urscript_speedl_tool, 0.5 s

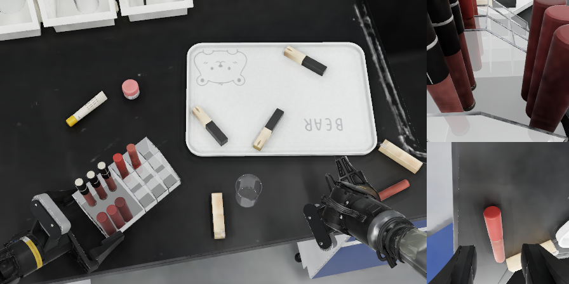R 272 911 298, 39 86 34, -41 -16 90, 33. L -210 942 280, 68 41 60, 66 -1 -75, 93. Camera 968, 0 91 41, 100 0 0

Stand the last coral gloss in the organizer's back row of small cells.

speedl(in_tool([-0.001, -0.001, 0.000, -0.01, 0.01, 0.00]), a=5) # right
rq_move(169) # right
speedl(in_tool([0.000, 0.000, 0.000, 0.00, 0.00, 0.00]), a=5) # left
rq_move(40) # left
